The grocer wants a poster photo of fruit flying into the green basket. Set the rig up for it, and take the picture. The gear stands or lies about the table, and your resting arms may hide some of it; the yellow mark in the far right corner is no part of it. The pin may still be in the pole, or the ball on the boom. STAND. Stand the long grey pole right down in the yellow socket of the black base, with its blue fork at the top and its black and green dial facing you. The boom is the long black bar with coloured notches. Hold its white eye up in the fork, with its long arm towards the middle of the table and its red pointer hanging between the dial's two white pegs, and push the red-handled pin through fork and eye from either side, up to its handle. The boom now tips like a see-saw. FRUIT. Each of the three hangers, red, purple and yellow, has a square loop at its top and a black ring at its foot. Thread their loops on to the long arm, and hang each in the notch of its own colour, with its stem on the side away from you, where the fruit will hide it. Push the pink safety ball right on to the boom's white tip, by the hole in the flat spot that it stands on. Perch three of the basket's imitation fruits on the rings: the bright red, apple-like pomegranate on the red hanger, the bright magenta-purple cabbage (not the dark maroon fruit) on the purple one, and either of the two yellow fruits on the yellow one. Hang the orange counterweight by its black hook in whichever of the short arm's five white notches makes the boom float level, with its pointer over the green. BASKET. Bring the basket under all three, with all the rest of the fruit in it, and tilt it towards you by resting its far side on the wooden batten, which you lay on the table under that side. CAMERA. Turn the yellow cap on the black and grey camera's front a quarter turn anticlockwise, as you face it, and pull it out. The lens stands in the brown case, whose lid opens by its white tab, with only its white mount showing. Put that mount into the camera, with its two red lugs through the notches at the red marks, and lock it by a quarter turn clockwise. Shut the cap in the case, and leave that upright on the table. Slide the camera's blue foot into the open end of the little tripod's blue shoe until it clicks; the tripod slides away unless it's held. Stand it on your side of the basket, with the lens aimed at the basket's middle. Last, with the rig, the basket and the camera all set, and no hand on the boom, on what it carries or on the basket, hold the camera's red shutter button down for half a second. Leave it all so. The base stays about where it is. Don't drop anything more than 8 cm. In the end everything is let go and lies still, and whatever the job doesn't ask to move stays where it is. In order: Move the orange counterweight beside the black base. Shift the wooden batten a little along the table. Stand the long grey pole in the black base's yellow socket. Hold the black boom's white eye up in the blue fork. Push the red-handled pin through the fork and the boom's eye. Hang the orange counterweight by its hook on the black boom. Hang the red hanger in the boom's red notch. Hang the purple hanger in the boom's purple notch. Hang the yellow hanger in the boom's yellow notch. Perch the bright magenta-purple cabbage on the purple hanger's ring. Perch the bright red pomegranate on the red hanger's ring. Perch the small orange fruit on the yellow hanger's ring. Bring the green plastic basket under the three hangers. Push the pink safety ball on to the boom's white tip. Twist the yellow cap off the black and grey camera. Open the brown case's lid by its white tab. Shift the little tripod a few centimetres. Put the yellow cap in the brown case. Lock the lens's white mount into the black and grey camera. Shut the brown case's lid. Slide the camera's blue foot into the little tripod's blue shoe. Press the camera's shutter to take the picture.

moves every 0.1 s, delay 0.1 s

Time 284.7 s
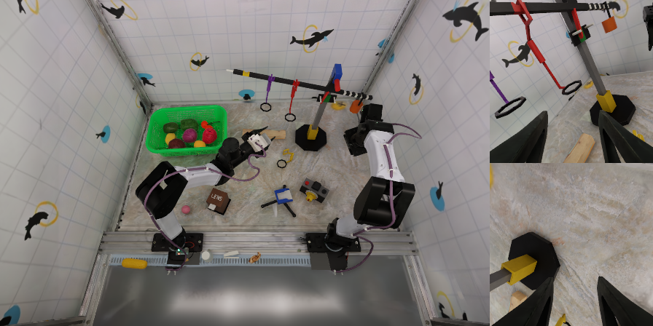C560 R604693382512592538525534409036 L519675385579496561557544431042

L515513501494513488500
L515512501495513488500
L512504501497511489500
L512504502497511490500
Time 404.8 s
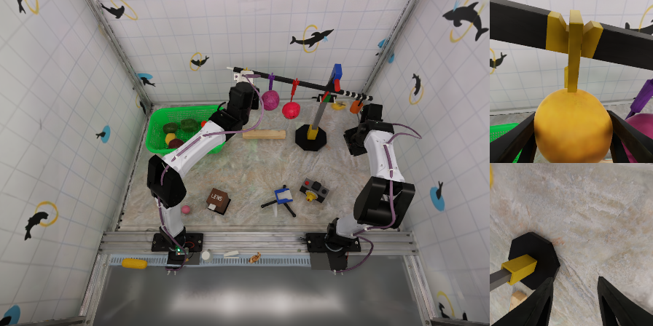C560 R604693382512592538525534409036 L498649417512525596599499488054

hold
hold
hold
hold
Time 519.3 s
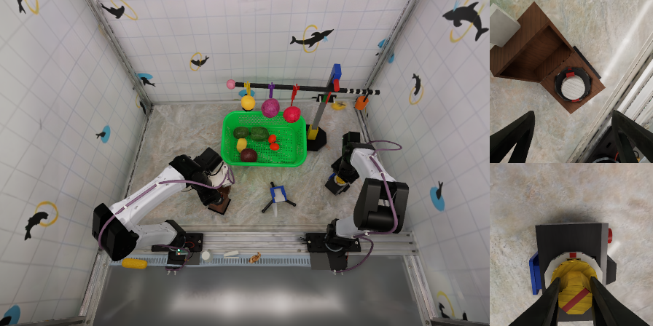C560 R599718359520598508561494421023 L463701334516599506545499411065

R494502506504468502490
R494502506505467503490
R494502506505467503490
R494501506505471502490
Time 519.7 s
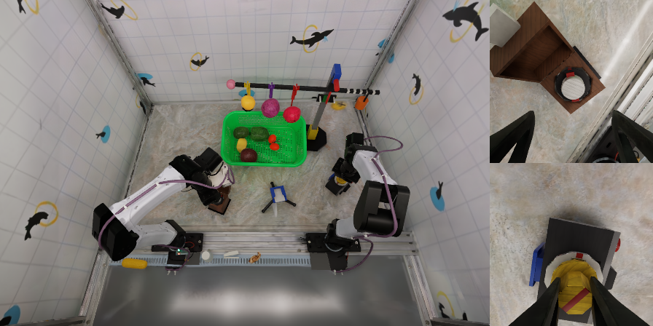C560 R599718359517598512580494441023 L463701334516599506545499411065

R494501506505475502490
R493501506505482502490
R493502505506488503490
R494502505506492503490
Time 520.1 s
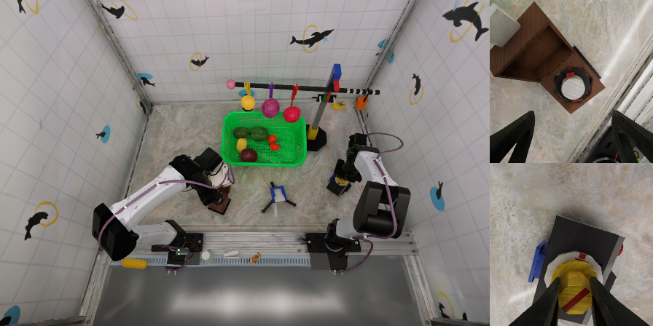C560 R599718359514598514590493458023 L463701334516599506545499411065

R494502505506494503490
R494502505506495503490
R494502505506496503490
R494501505505497503490
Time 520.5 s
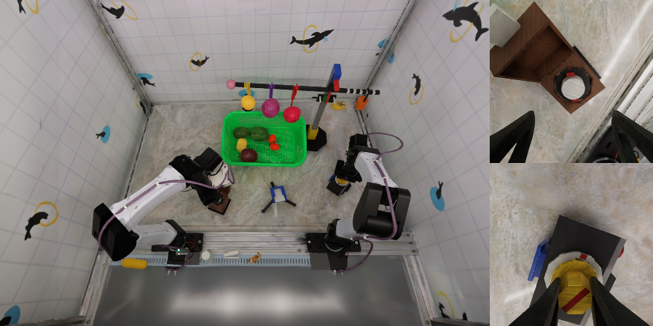C560 R599718359514598517592493461023 L463701334516599506545499411065

R494501505503498504490
R494501505502499503490
R496501504502499503490
R497501503
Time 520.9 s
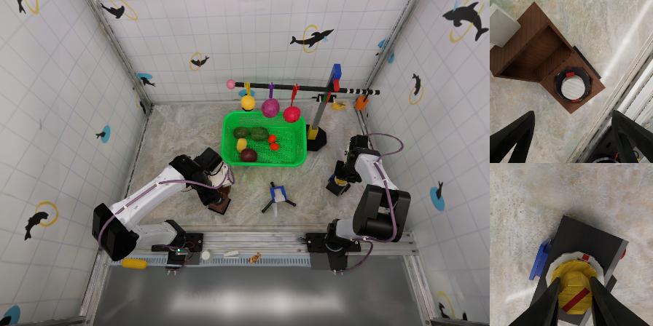C560 R599718359512598518592496462023 L463701334516599506545499411065

R498501503
R498501502
R499501502
R499501502
R499501502
R499501502
R499501502
R499501502
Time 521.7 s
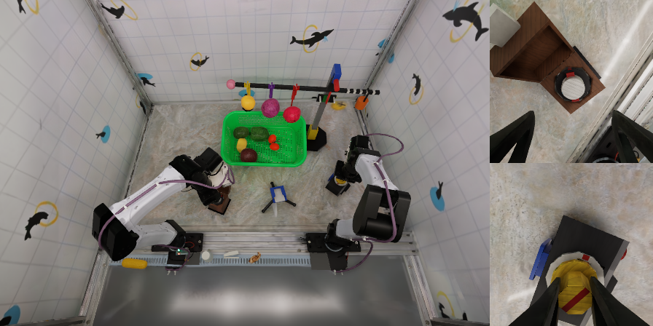C560 R598718360511598519593497462023 L463701334516599506545499411065

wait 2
R500500501500493500490
R500500500500486500490
R499500500500479500490
R499500499500475499490
R499500500500473499490
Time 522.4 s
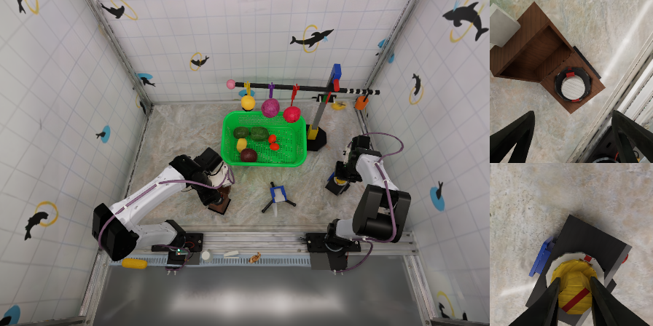C560 R598718360508598520596498474023 L463701334516599506545499411065

R499500500500472499490
R499500500499476499490
R499500499499479499490
R500500499499486499490
